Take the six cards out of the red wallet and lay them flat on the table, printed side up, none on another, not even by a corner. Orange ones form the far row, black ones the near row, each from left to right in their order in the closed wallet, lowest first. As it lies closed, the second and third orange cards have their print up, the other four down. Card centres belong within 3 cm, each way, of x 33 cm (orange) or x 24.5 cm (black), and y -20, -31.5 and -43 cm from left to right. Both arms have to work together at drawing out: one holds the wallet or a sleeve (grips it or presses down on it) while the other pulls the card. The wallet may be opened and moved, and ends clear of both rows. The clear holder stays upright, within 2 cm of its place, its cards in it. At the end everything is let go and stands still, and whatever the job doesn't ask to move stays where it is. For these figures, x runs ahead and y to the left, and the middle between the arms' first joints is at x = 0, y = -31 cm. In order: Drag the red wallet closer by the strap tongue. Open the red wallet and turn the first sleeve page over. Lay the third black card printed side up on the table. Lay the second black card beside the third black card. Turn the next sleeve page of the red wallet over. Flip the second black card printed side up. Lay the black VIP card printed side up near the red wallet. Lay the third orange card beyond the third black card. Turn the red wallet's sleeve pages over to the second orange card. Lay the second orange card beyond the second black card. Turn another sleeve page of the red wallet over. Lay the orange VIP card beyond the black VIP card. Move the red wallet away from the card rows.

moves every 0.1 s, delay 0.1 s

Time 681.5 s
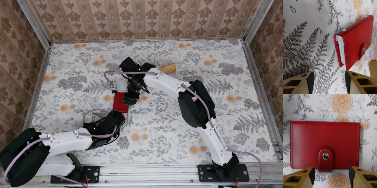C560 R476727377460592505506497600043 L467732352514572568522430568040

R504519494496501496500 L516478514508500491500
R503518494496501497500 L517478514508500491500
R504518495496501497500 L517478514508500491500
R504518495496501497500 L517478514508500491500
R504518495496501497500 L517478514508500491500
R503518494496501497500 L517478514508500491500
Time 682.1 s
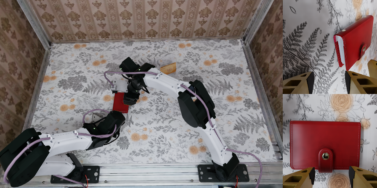C560 R476728377460592505506497600043 L467732352514571569522430568040

R503518494496501497500 L515480513508500491500
R503516495497501497500 L511485510506500493500
R502513496497501497500 L507490507504500495500
R502511496498501498500 L505493505503500497500
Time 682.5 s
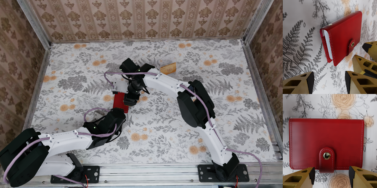C560 R477729376461592504506498600043 L470728354517568572519426565040

R502511496498501498500 L504493504503500497500
R502511497498501498500 L504493504503500497500
R501510497 L504494504503500497500
R501509497 L504494504502500497500
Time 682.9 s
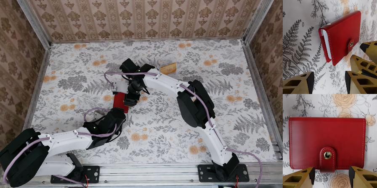C560 R477730376462592504506499600043 L470728354517567572518426565040

R501509497 L504495504502500498500
R501509497 L504495504502500498500
R499510496 L504495503502500498500
R498510495 L503496503
R497510495 L503496503
R498510496 L503496503
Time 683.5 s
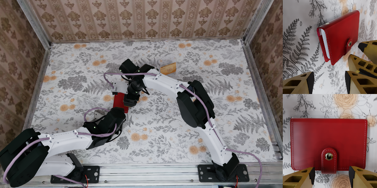C560 R476730375462592503507499600043 L470728355518567572518426564040

R499510498 L503496503
R500509499 L503496503
R500509499 L503496503
R500508500 L502497503
